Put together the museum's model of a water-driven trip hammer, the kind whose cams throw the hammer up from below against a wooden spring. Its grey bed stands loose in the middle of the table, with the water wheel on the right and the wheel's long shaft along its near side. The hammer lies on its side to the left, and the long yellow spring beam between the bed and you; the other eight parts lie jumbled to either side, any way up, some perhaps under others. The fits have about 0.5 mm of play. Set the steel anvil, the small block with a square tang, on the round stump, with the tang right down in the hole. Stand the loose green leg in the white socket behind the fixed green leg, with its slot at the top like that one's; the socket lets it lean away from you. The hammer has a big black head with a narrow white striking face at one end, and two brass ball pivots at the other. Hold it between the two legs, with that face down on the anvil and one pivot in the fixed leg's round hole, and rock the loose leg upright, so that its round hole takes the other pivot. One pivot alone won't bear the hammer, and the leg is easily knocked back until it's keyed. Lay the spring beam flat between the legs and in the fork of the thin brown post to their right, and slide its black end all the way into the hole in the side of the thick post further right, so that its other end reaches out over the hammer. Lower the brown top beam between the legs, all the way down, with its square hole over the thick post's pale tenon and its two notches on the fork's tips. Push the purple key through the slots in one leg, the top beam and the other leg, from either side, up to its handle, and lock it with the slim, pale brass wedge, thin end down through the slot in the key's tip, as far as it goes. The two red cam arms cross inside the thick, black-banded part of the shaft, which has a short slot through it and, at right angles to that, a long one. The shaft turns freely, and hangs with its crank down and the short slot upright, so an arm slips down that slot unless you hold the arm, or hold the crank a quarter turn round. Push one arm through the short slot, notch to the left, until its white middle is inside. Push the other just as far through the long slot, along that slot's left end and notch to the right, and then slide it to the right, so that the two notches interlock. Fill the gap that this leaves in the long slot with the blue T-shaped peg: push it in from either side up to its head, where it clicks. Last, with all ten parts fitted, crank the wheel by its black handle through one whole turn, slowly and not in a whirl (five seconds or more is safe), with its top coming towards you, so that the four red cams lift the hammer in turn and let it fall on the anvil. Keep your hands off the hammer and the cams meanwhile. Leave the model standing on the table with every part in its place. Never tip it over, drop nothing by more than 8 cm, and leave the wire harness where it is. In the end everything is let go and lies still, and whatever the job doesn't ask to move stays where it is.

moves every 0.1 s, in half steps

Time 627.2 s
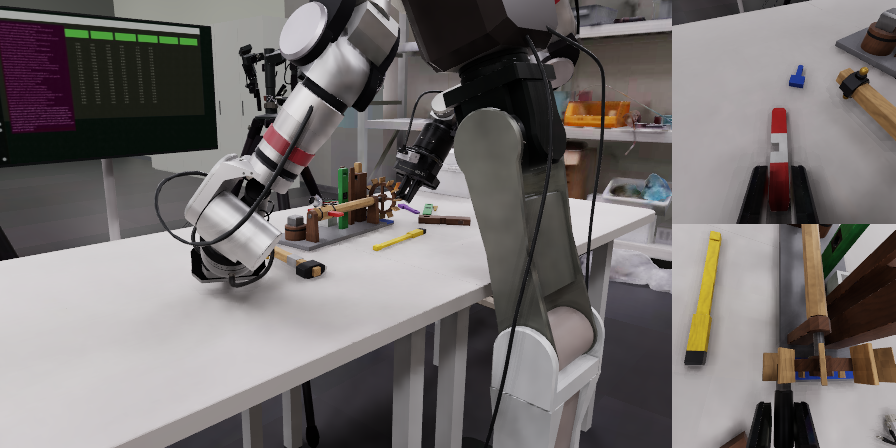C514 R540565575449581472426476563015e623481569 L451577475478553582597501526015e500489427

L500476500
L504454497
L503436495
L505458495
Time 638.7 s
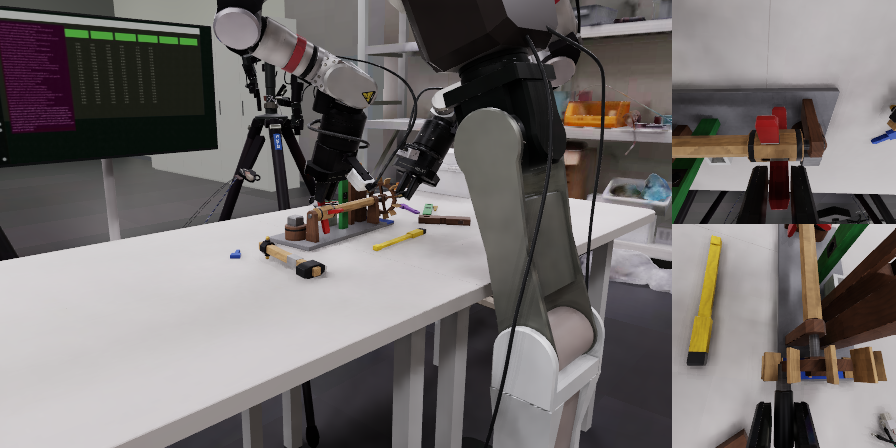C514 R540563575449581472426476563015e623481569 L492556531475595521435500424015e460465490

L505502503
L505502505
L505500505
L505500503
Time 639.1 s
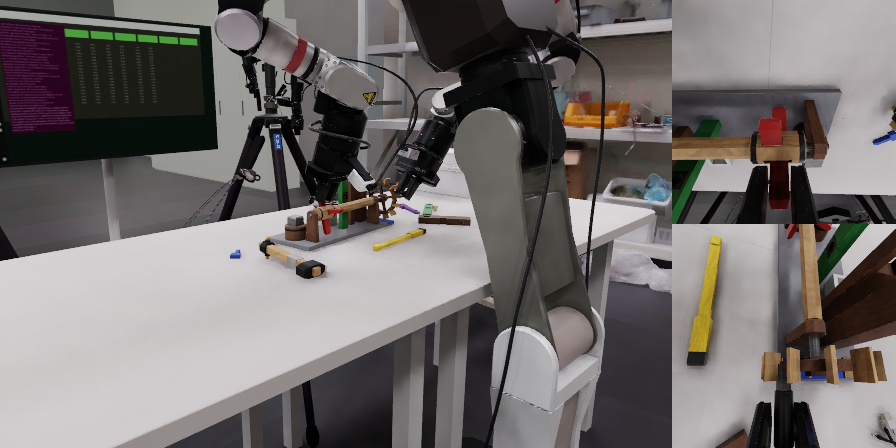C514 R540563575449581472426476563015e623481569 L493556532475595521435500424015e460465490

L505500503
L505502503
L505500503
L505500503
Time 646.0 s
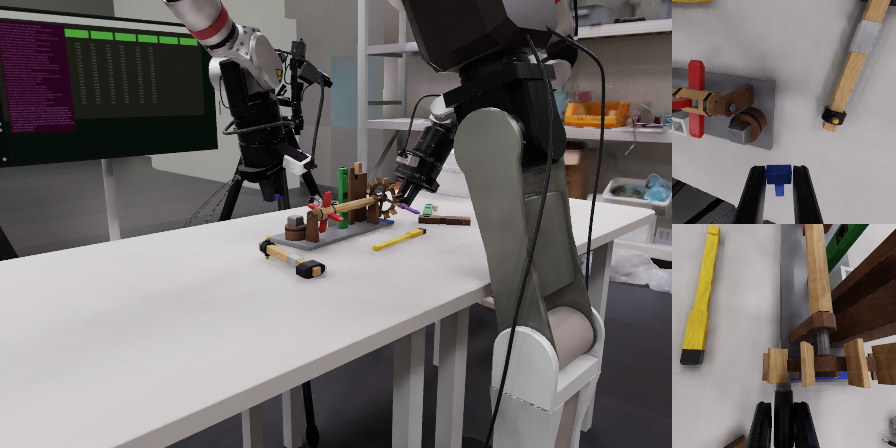C514 R540567575449581471426476563015e621482568 L470551515515596525450529419019e446451449

L546484523500440474490e515532479
L546488519503440469490
L546490521507442465490
L544492520510448458490
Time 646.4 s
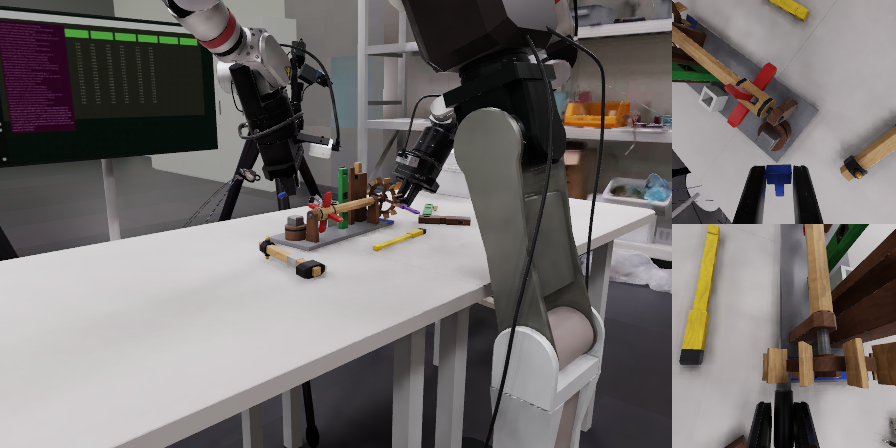C514 R540567575449581471426476563015e621482568 L479548519525590536496538408019e449456445

L543492518515452453490
L535496517517456451490
L532498511517464451490
L515502506510478470490
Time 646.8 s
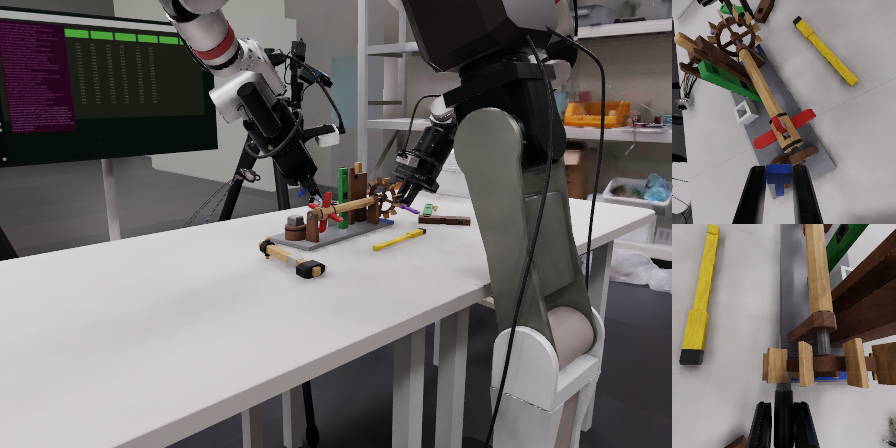C514 R540567575449581471426476563015e621482568 L486547523540574554534543416019e452459440

L515504506510482470490e536542468
L514498510512484472490e545550463
L520498509516478457490
L526498514522478444490
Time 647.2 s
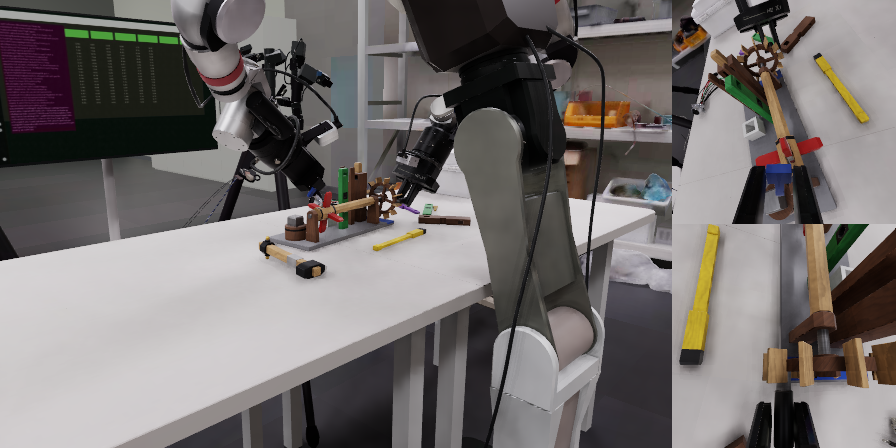C514 R540567575449581471426476563015e621482568 L491546525551555566554540426019e462470434

L526500514525478437490
L520502513522484446490
L516508514519488453490
L504518512510494474490
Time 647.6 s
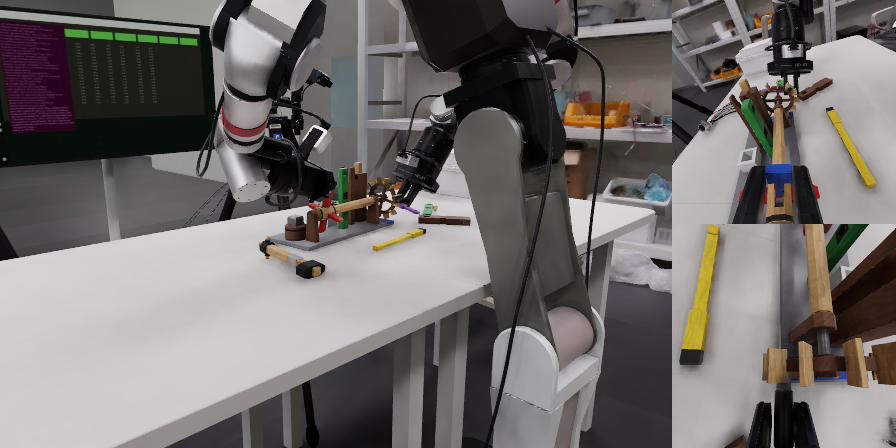C514 R540567575449581471426476563015e621482568 L496547527559525577573526436019e477484436

L493526509503496493490
L493514505
L498502502
hold
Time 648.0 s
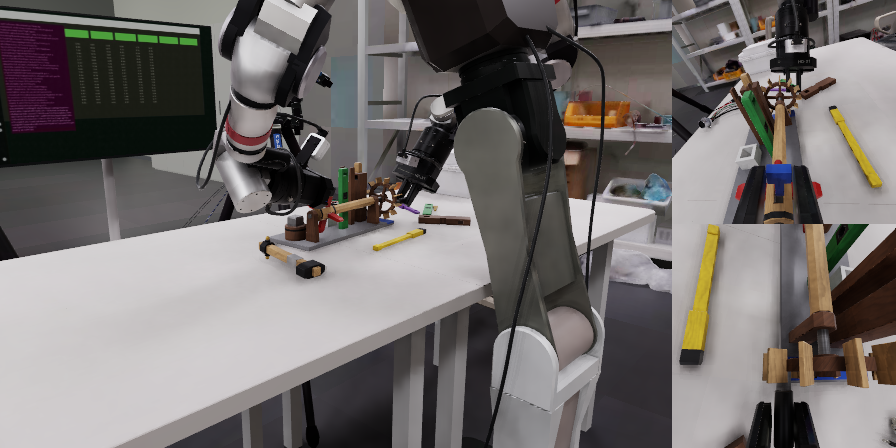C514 R540567575449581471426476563015e621482568 L495550528558523578574526438019e478487440

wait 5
L500502500
L498504500
L498504498
L498504500
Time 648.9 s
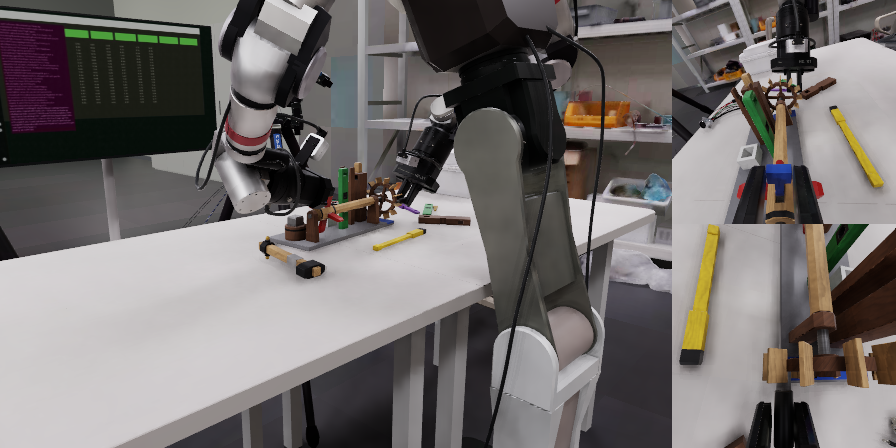C514 R540567575449581471426476563015e621482568 L495550528558523578574526438019e478487440

L498506500
L498506500498500500490
L498504500
L500506500
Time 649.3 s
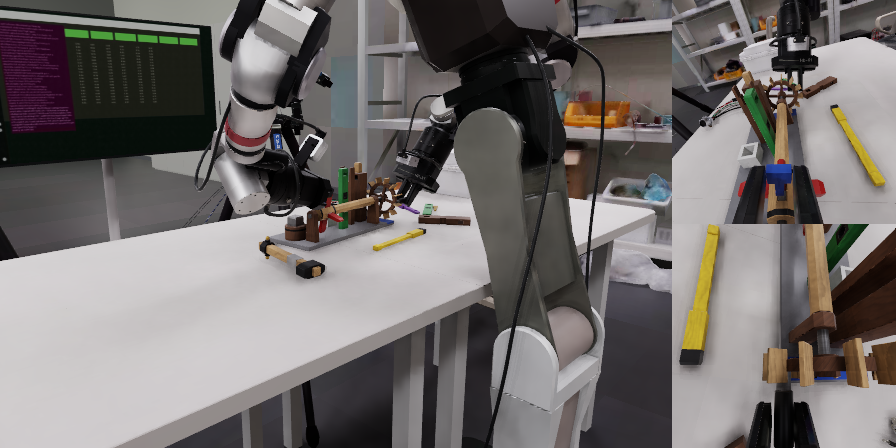C514 R540567575449581471426476563015e621482568 L494550528558524578574525438019e478487441

L500508500
L502508500
L502506500
L502506500
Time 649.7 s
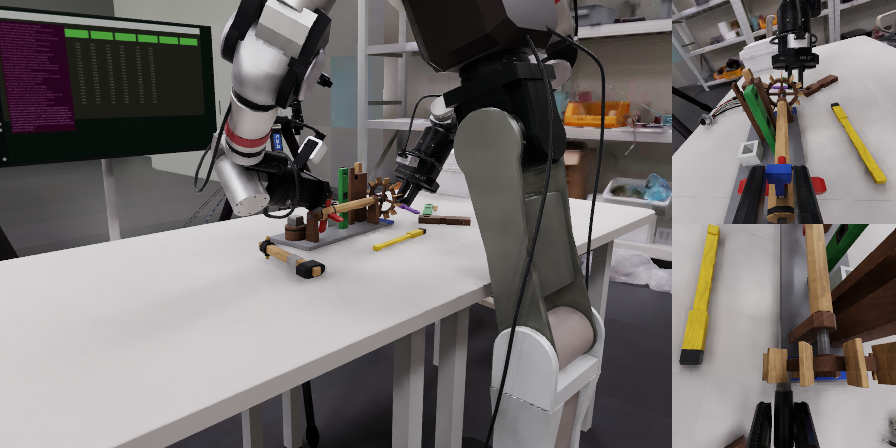C514 R540567575449581471426476563015e621482568 L494551528558524578574525438019e478487442

L502508500
L500508500
L500508500
L500508500
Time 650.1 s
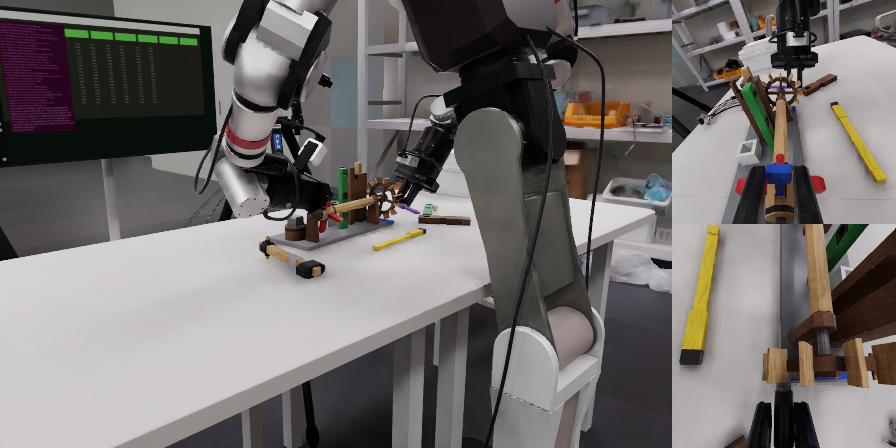C514 R540567575449581471426476563015e621482568 L494553528558524578574525437019e479488443

L500508500
L500508500
L500506500
L500506500
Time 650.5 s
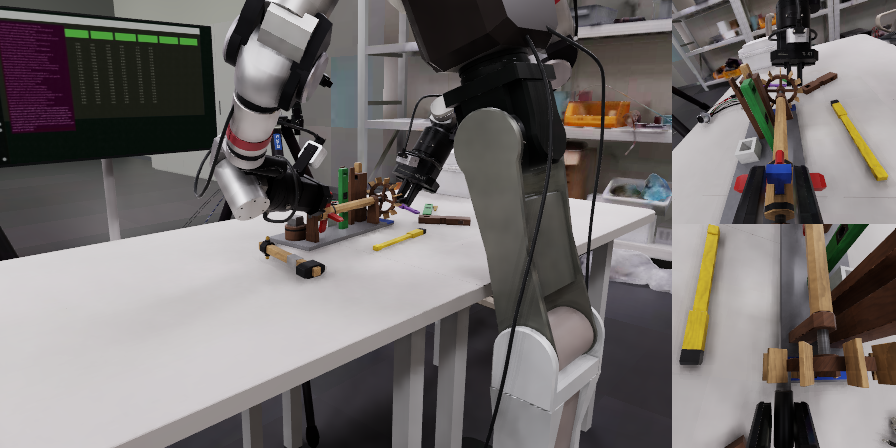C514 R540567575449581471426476563015e621482568 L494554529558524578574525438019e479488444

L500508500
L500508500
L500506502
L498506502
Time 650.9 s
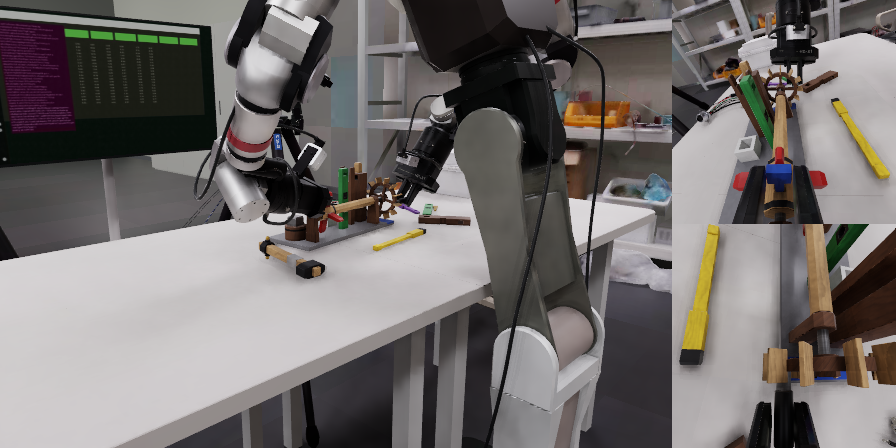C514 R540567575449581471426476563015e621482568 L493555529558524578574525437019e479489446

L500506500
L500508500
L498508500
L498506500
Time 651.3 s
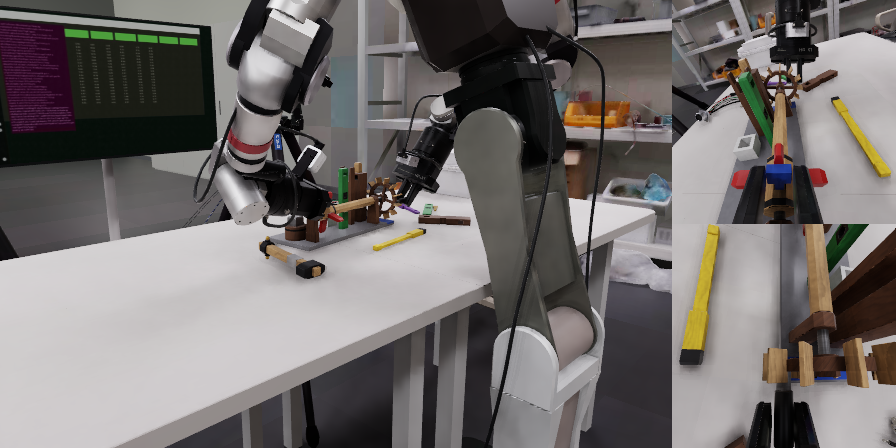C514 R540567575449581471426476563015e621482568 L493556529558524578574525437019e479489447

L500504500
L500506502
L498506502
L498506500
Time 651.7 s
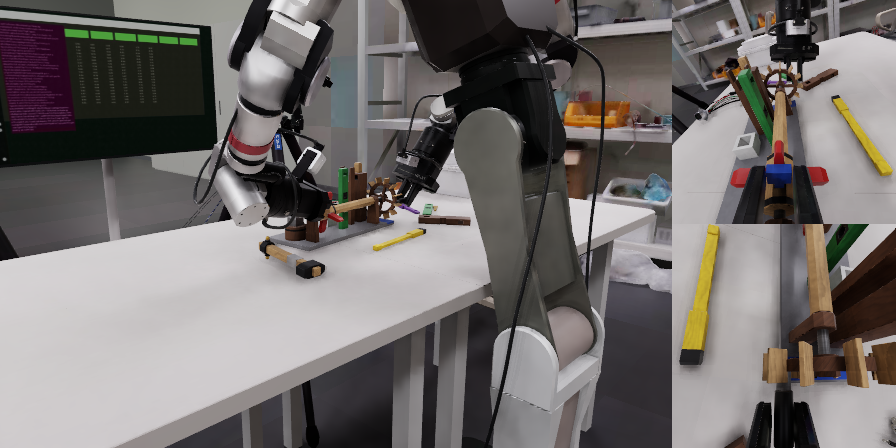C514 R540567575449581471426476563015e621482568 L493557529558524578574525437019e480490448

L498506500
L498508502
L498508502
L500504500
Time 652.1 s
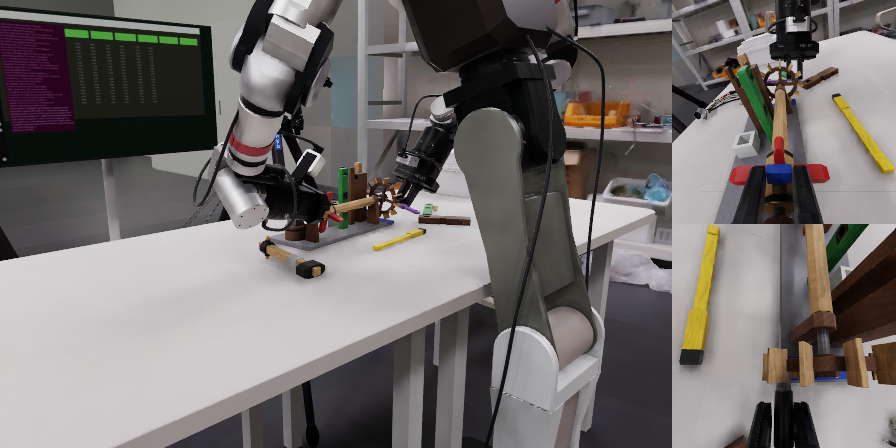C514 R540567575449581471426476563015e621482568 L493558529558524578574525437019e480490450

hold
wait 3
L500504500
L498506500
L500506500
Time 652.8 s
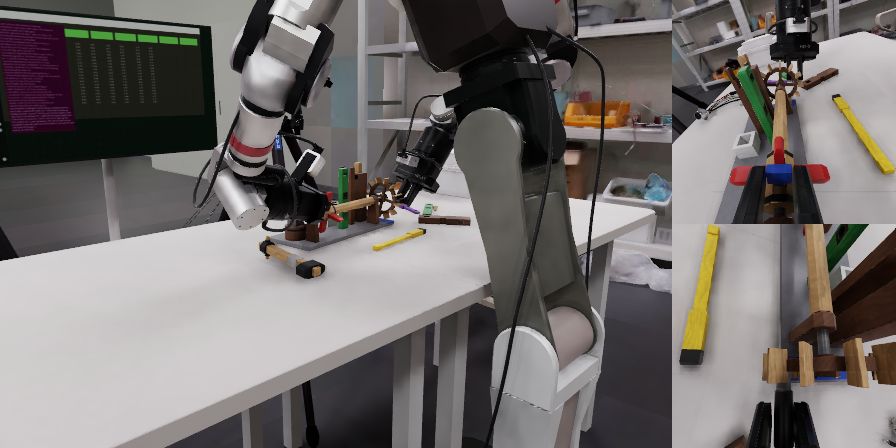C514 R540567575449581471426476563015e621482568 L493558529558523578574525437019e480490451

L500506500
L500500500
hold
hold
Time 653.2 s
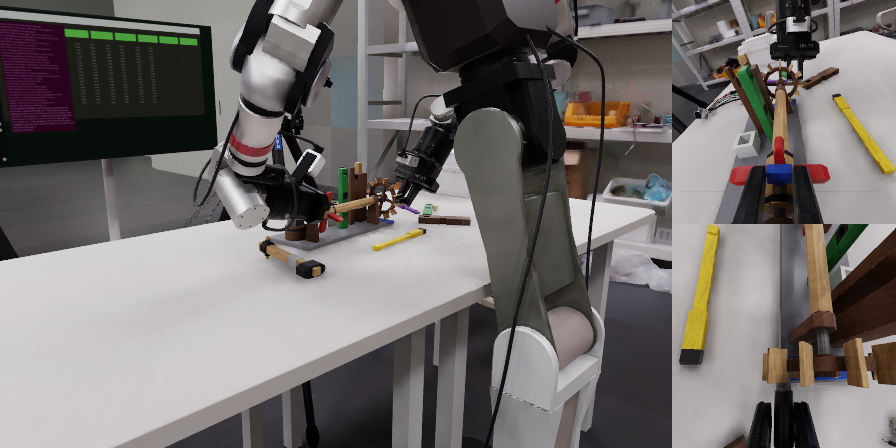C514 R540567575449581472426476563015e621482568 L493558529558524578574525438019e480490450

hold
hold
L500500500502500500514
L500500500502500500509
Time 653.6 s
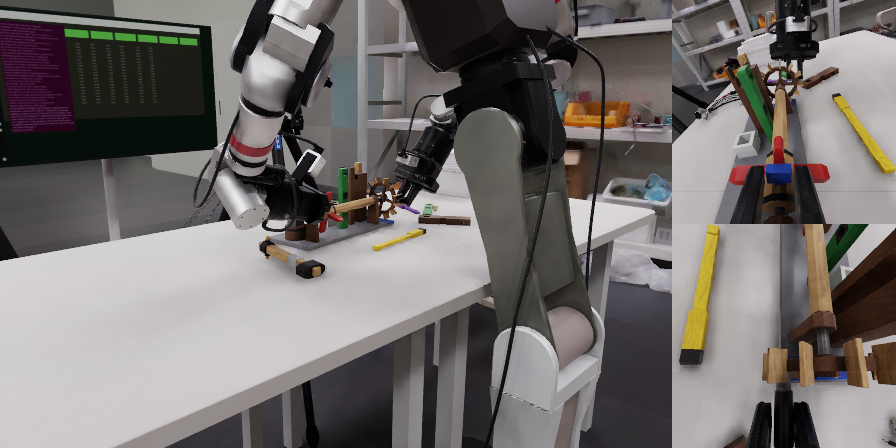C514 R540567575449581471426476563015e621482568 L493558529558524578574526438025e480490450

L500500500500500498506
hold
hold
hold
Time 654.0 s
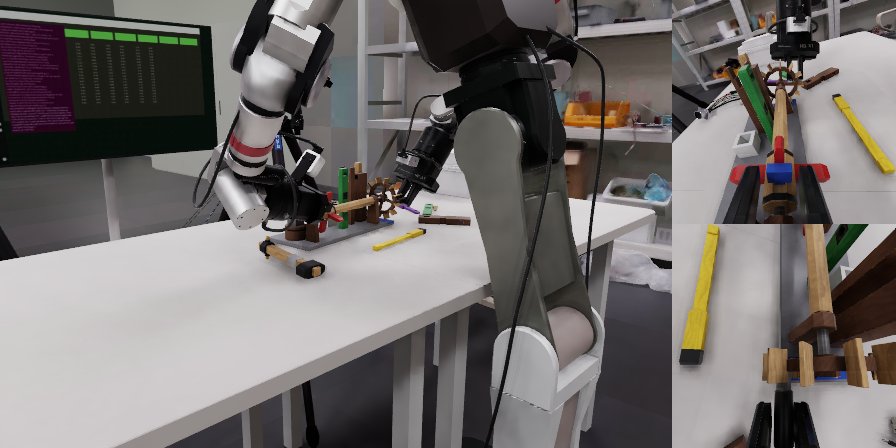C514 R540567575449581471426476563015e621482568 L493558529558523578574525438028e480490450

hold
hold
L492488489
L482476476
L477474467
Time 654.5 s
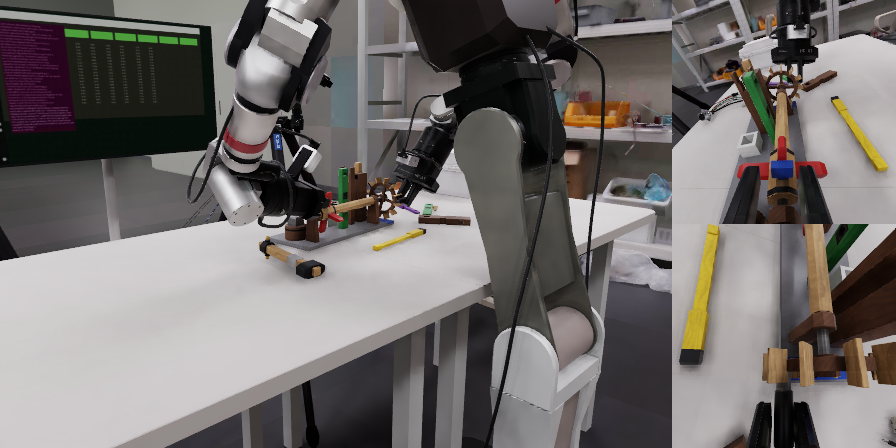C514 R540567575449581471426476563015e621482568 L491555527558523578574525437028e478488446

L479474469
R496508501 L479472471
R494516503 L477472469
R491520505 L485484480
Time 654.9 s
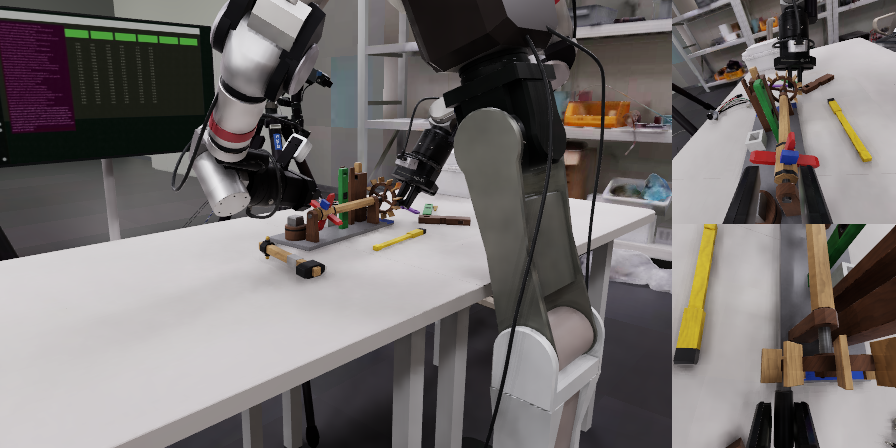C514 R540569575449581472426476563015e620483568 L486549521558523578574525437028e476485439

R489518508 L495496493
R489516508
R487514510
R485512510
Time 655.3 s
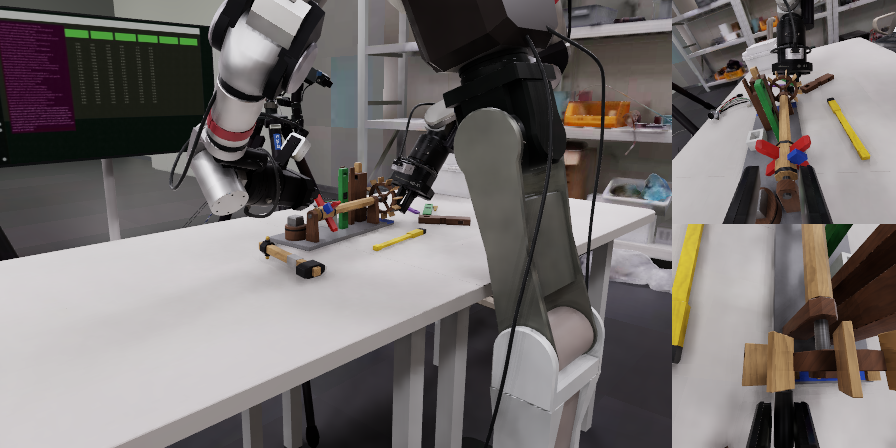C514 R537573577449581472426476563015e616485568 L486549521558523578574525438028e475484439

R484510513
R485508510500500500516
R487504510500500500516
R490502502500500500510
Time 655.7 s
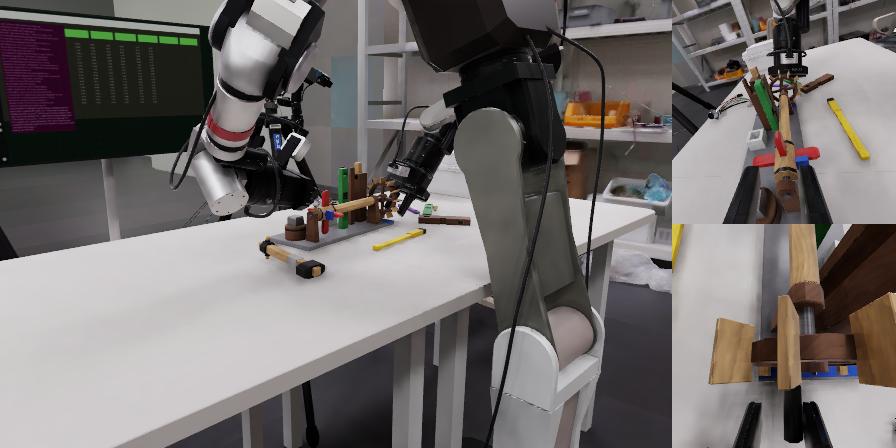C514 R535574580449582472427476563029e613486569 L486549521558523578574525438028e475484439

R493500495
R510478500
R526454508
R537452515502496498500
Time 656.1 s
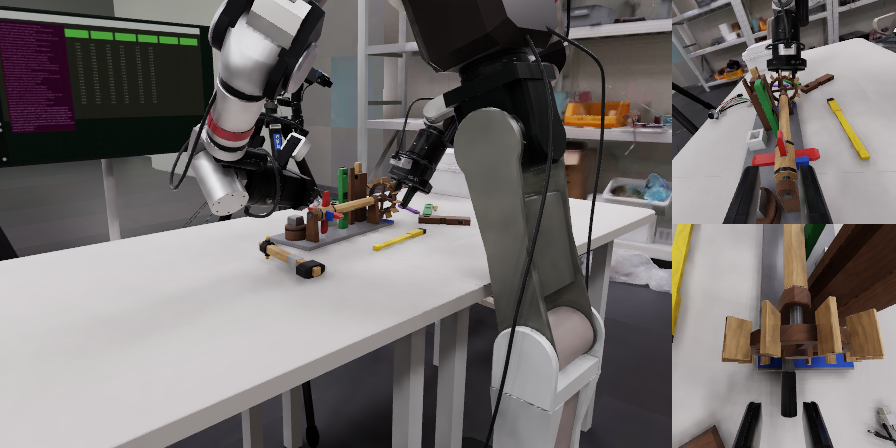C514 R538568582449582473426475563029e616483571 L486549521558523578574525438028e475484439

R537460515503494495500
R534486513516486485510
R534508513528478473510
R530514508531470467506
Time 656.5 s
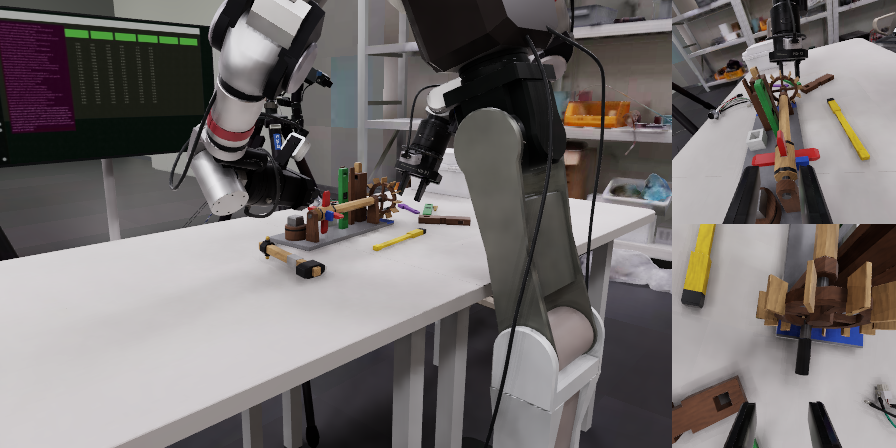C514 R546566586464591481417478551039e620478575 L486549521558523578574525438028e475484439

R526512512533466464500
R528514512530464461500
R528514512528464459500
R540520520520474471500
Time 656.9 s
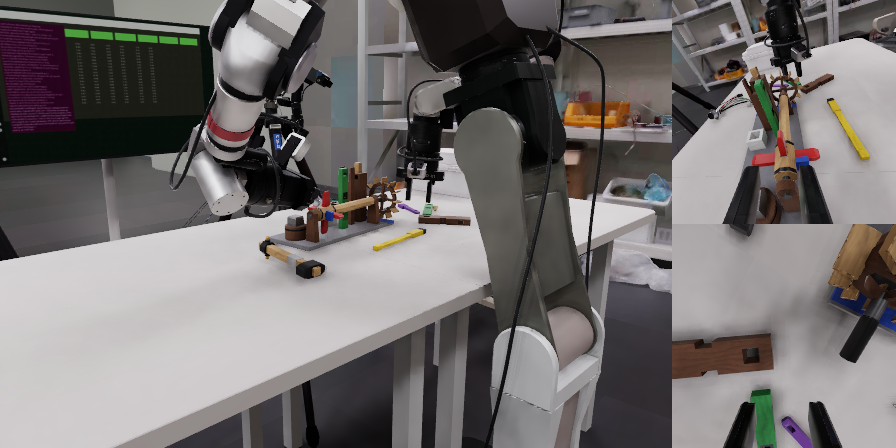C514 R553569591494600497404495527039e614478579 L486549521558523578574525438028e475484439

R553528526509484482500
R541522518505494491500
R514508500
R501502492
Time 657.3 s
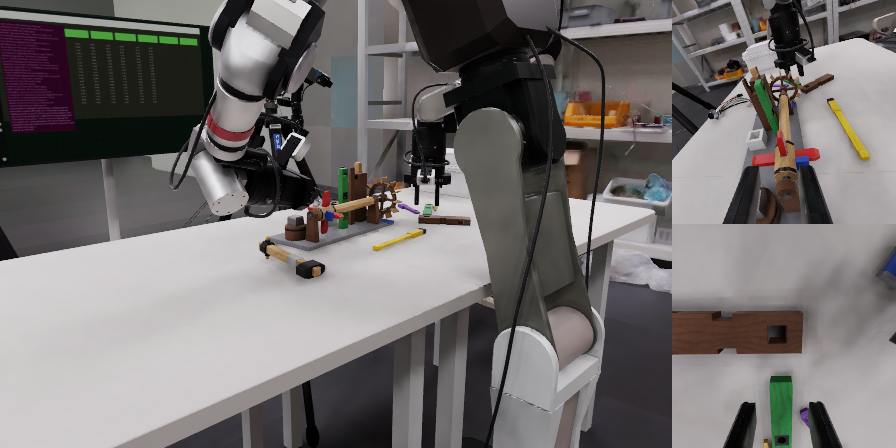C514 R559572594499600501403499522039e613477580 L486549521558523578574525438028e475484439

R501502494
R501502494
R501502494
R501502494
R501502496
hold
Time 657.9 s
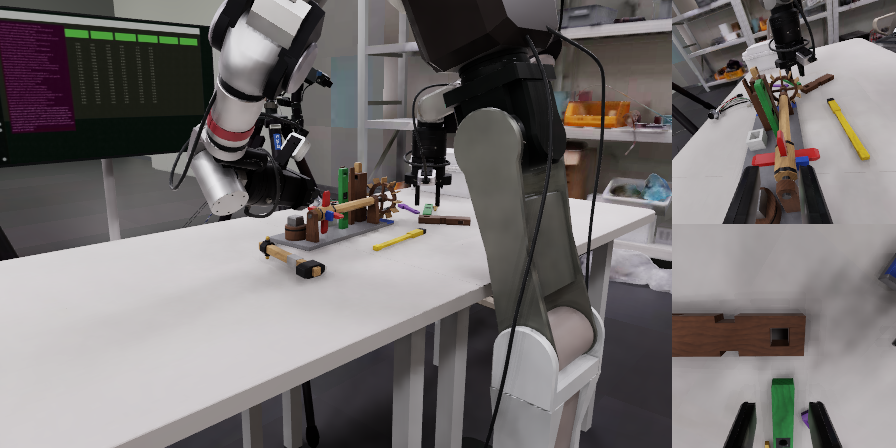C514 R560573594499600500402499522039e613477580 L486549521558523578574525438028e475484439

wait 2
R500510500500498500495
R500522502498498500495
R500526502
R497526505
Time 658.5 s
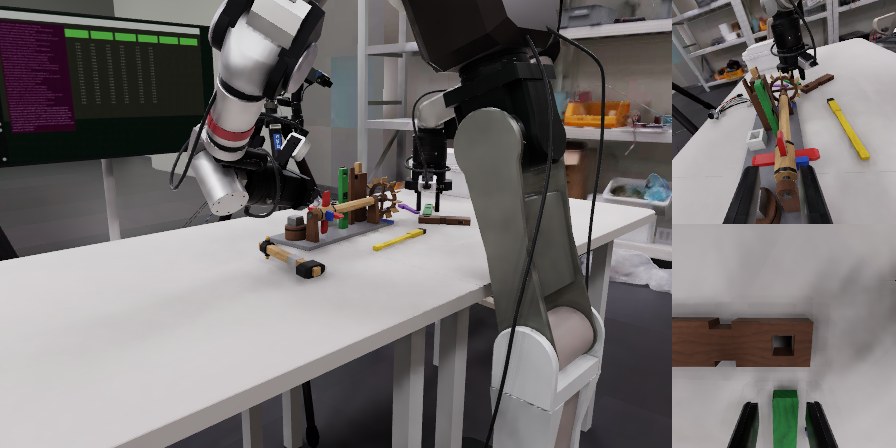C514 R560577593499600499402500521035e612479579 L486549521558523578574525438028e475484439

R496520503
R497514505
R497506505
R497502505
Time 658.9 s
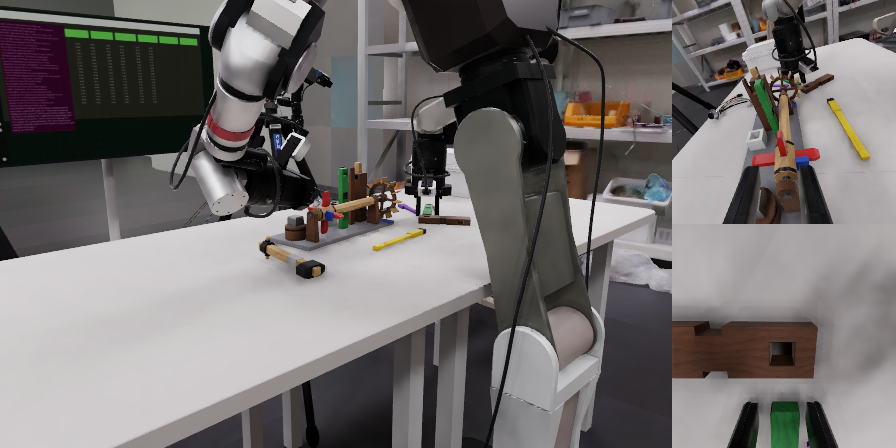C514 R560580593499600499402500521035e611480578 L486549521558523578574525438028e475484439

R498500502502500500475
R498498502502500500475
R496498503500500500486
R498498502500500500489
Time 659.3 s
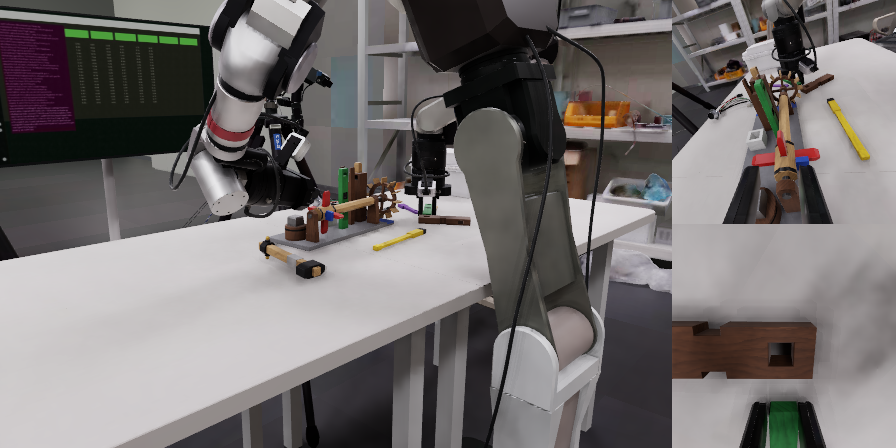C514 R560580593500600499402500521022e610480578 L486549521558523578574525438028e475484439

R499498504502500500489
R500500502500500500489
R500488500
R500474502
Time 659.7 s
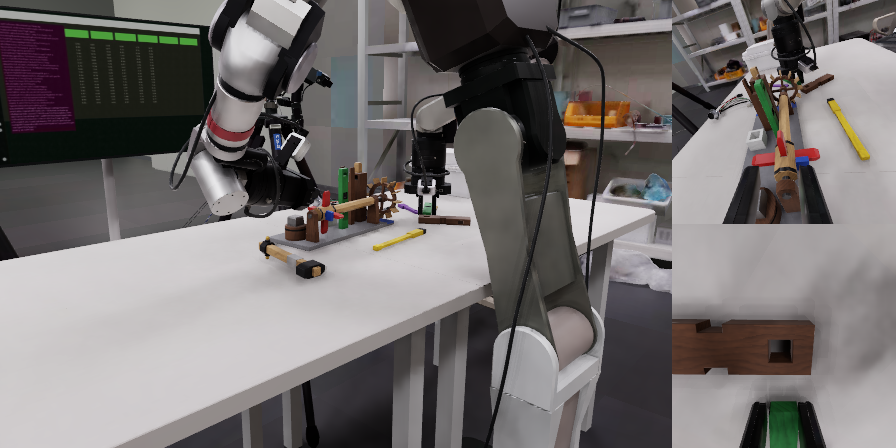C514 R559578594500600499402500521022e611479578 L486549521558523578574525438028e475484439

R498452502
R502436500
R502458500
R502488500
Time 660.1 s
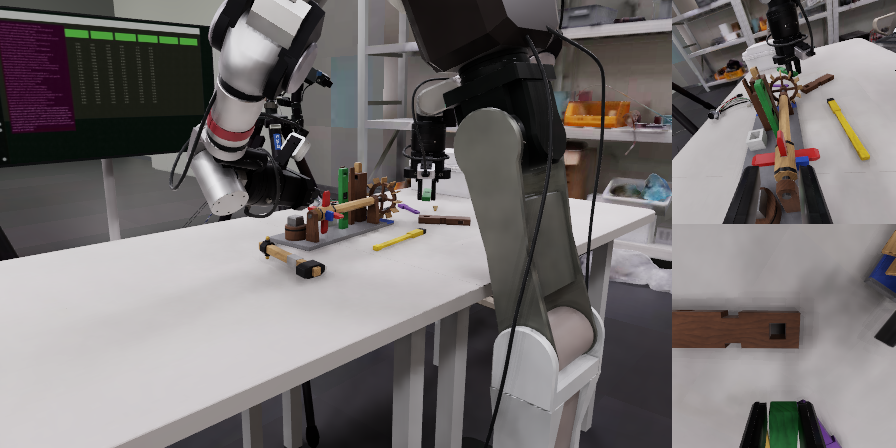C514 R559569594499600500402499521022e615476581 L486549521558523578574525438028e475484439

R504502497
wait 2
R504486499500528500490
R506470499500554500490
R504472501502562500490
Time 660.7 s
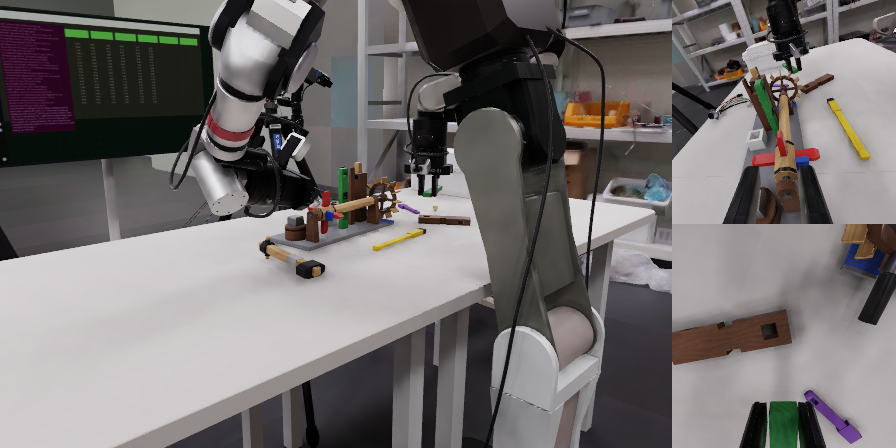C514 R560565594500600500411500546022e616476580 L486549521558523578574525438028e475484439

R504484501502562500490
R504494499500562500490
R504498499498562500490
R504504499500564500490e503506491
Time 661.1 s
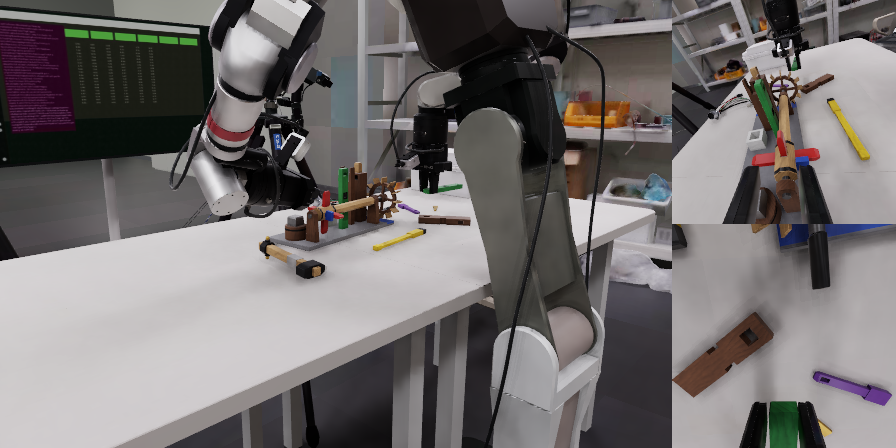C514 R561564594500600500442500581022e618478576 L486549521558523578574525438028e475484439

R504510499500564500490e501506494
R504520501500560500490
R504526501500562500490
R506542499500556500490
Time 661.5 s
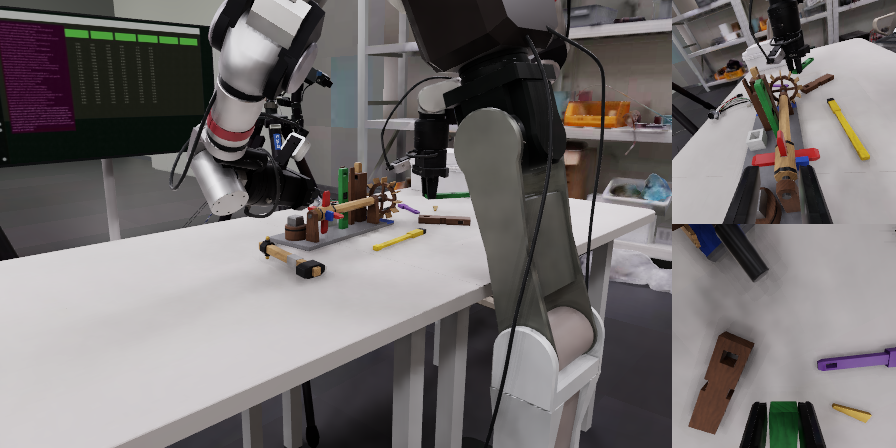C514 R561568594500600500483500599022e617481573 L486549521558523578574525438028e475484439

R504552499500550500490
R504550497500528500490
R502542500500508500490
R500530500e486504502
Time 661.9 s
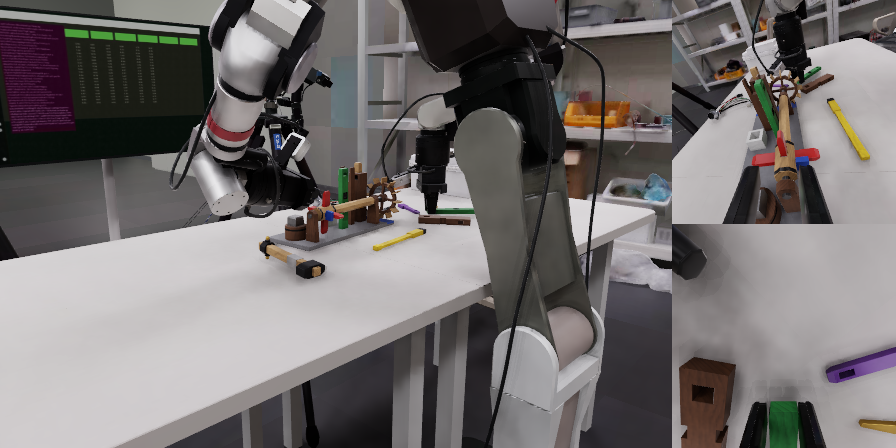C514 R562578593500600500501500600022e614486569 L486549521558523578574525438028e475484439

R496518501e489500506
R496508503
R498502502
hold
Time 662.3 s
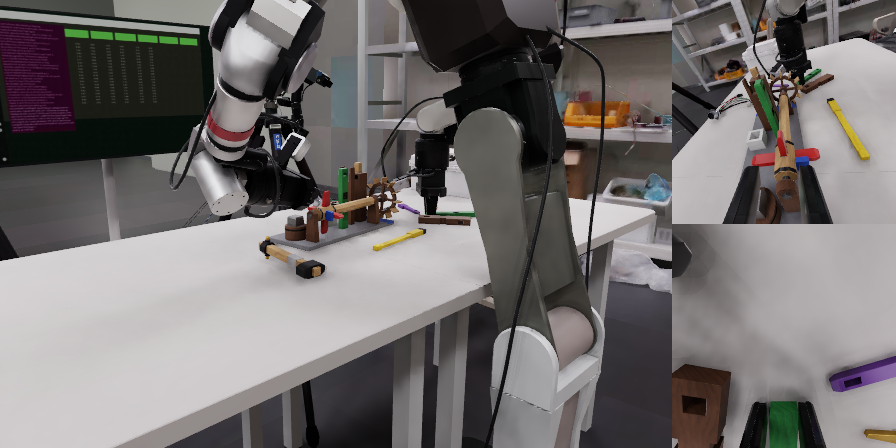C514 R562580594500600500501500600022e612486570 L486549521558523578574525438028e476485439

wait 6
Le526516500
Le551530502
Le562536510
L496500501e564536520
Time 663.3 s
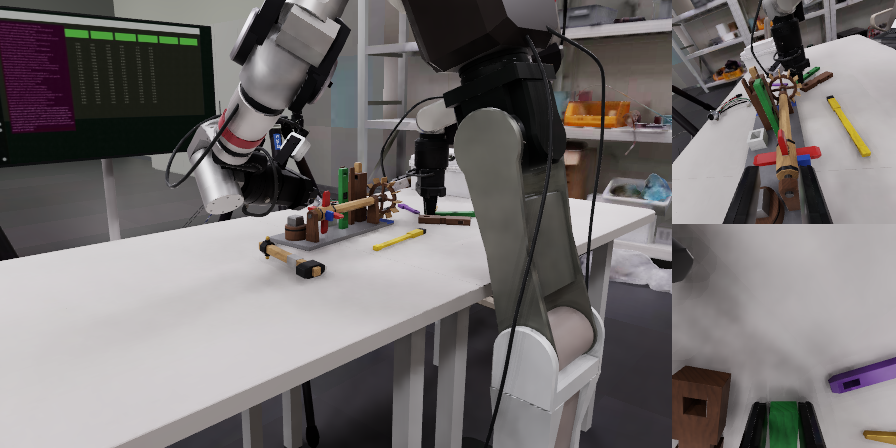C514 R562580594500600500501500600022e612486570 L485549521559524577572528437028e483489440

L504500499
L511502494499496492500
L513502492497498492500
L511502494497500494500
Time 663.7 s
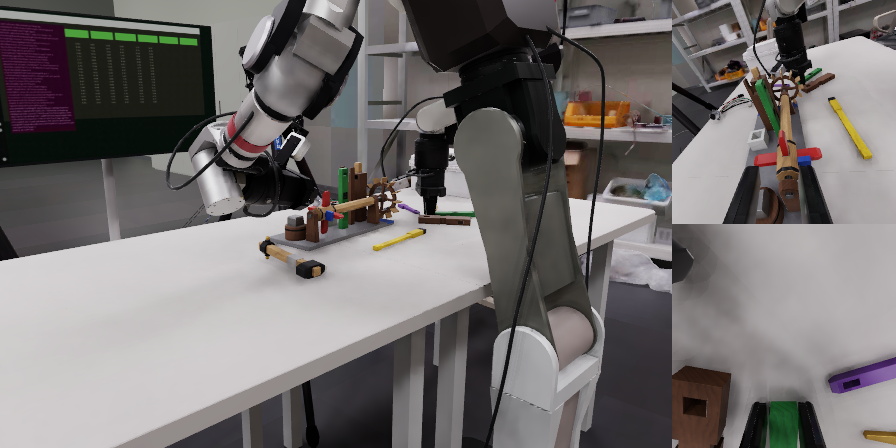C514 R562580594500600500500500600022e612486570 L486549521558523578574526438028e487491440

L504502497
L500504498
hold
hold
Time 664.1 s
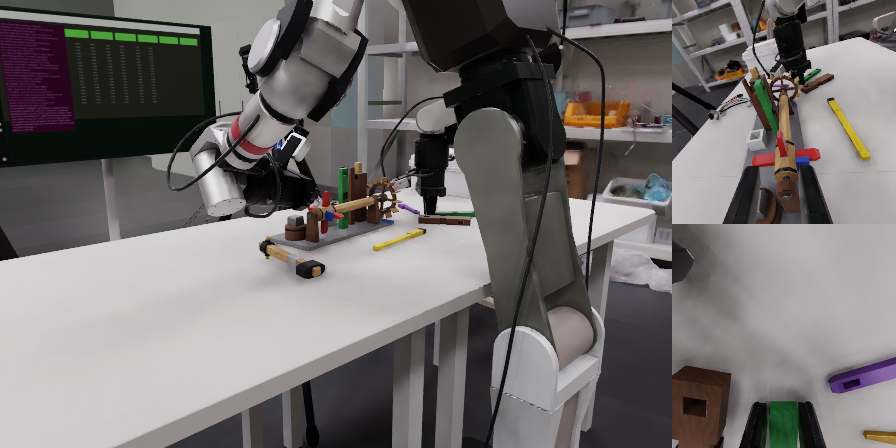C514 R562580594500600500500500600022e612486570 L486549521558523578574526438028e488491441

hold
hold
hold
R500500500500500500514 L498506484473492494500
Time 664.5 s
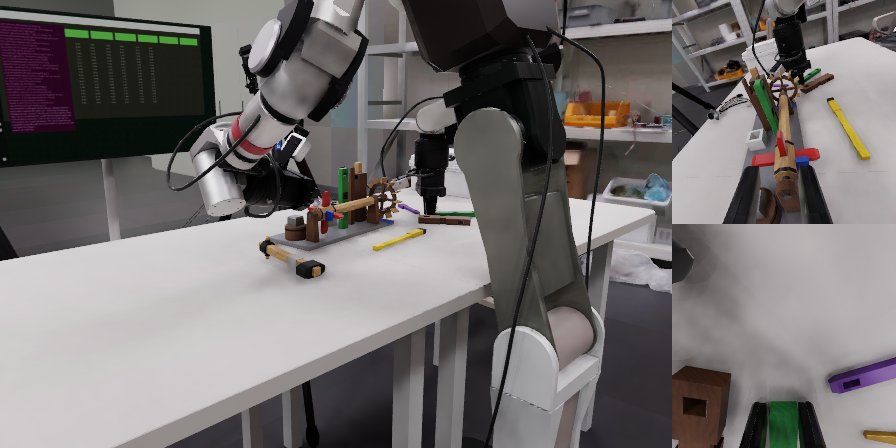C514 R562580594500600500500500600023e612486570 L486549520557526578575522438028e488491439

R500500500500500500512 L495512468446484488500
R500500500500500500508 L498512462438478490500
L501510467438476490500
R500474500 L502506471442472491512
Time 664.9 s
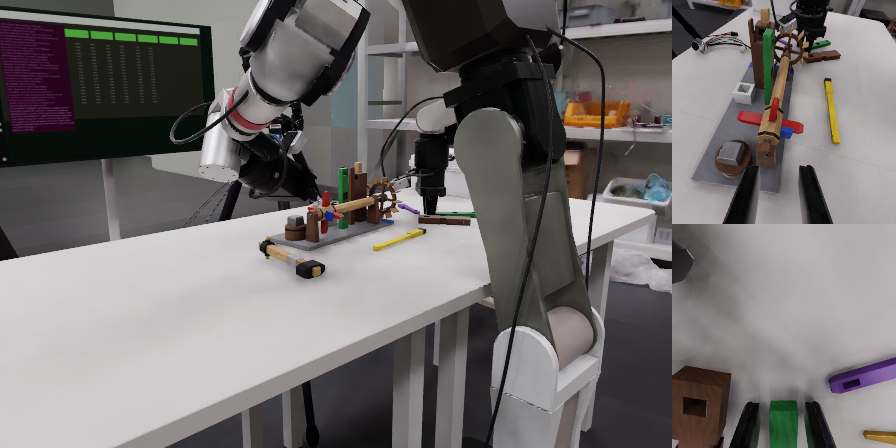C514 R562579594500600500500500600033e614485570 L485552514548554569586488450030e488485426

R500450500 L500506474444468493512
R527442502501500518507 L502508473444466495507
R551446500499500535507 L501508478451468498500
R551472500499500520505 L500502488470478501500
